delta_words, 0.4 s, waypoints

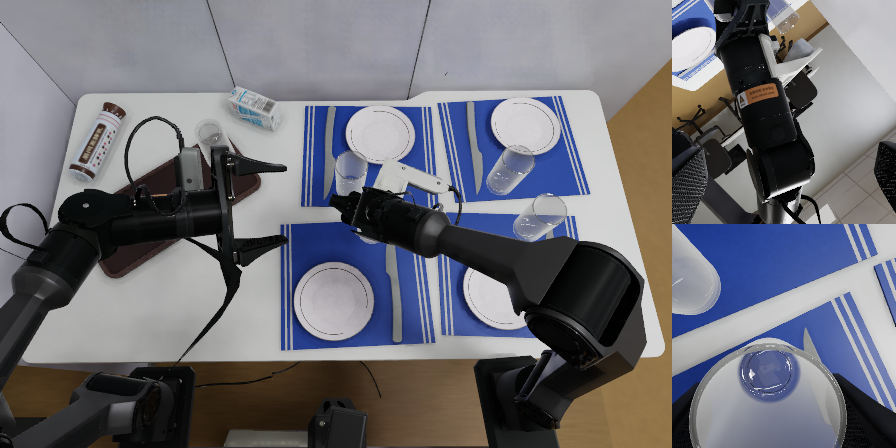R 75 745 300, 7 93 36, 93 6 -35, 63. L -80 553 240, 91 33 26, 1 -62 78, 93. Camera 863, 0 93 36, 100 0 0

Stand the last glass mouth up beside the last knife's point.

R left 7 down 22 near 2 tipnear 2 ccw 1 tipright 2 close 41 L right 0 open 1
